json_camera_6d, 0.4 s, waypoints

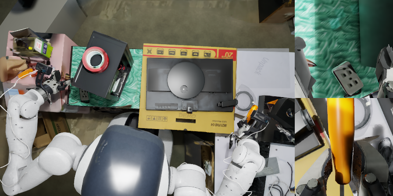R 489 104 932, 39 -57 73, 88 47 -10, 22. L -419 -108 984, 44 -58 68, 89 36 -27, 71. Camera 1182, -2 -6 -100
{"right": {"position": [0.489, 0.104, 0.932], "rotation": [0.283, -0.676, -0.681, 0.878, 0.469, -0.100], "gripper": 0.022}, "left": {"position": [-0.419, -0.108, 0.984], "rotation": [0.086, -0.729, -0.679, 0.894, 0.358, -0.271], "gripper": 0.071}}

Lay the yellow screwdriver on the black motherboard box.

{"right": {"position": [0.568, 0.168, 0.969], "rotation": [0.597, -0.464, -0.654, 0.570, 0.820, -0.062], "gripper": 0.000}, "left": {"position": [-0.413, -0.050, 1.064], "rotation": [-0.085, -0.691, -0.718, 0.983, 0.062, -0.176], "gripper": 0.072}}
